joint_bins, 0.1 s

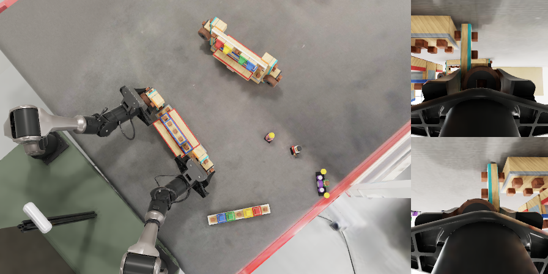R joints 39 99 -41 81 -33 -51, 371 -155 86, 77 -4 -64, 5 100 0, 58. L joints -33 103 -38 -47 -34 25, 396 153 87, 87 -6 -49, 7 100 0, 59. Camera 304 -226 1498, 10 10 -99, 74 -68 0

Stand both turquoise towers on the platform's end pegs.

128 128 128 129 128 128 132 128 128 128 127 128 128 132
